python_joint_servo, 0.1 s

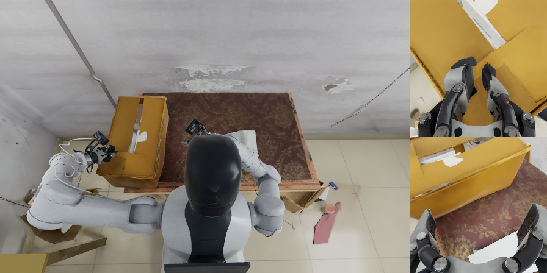R joints 144 69 -133 -123 -39 11 66, 408 87 330, 49 79 -37, 85 -53 0, 120. L joints 80 49 -38 -106 13 -45 33, 334 462 271, 56 -48 -67, -65 -76 1, 8. Camera -110 22 1267, 47 -3 -88, -2 -100 2
right.servo_j([2.509, 1.213, -2.321, -2.141, -0.687, 0.200, 1.144])
right.gripper.move(0.120)
left.servo_j([1.402, 0.853, -0.660, -1.850, 0.230, -0.783, 0.577])
left.gripper.move(0.008)

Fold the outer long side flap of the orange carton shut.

left.servo_j([1.322, 0.940, -0.613, -1.822, 0.250, -0.907, 0.618])
left.gripper.move(0.050)
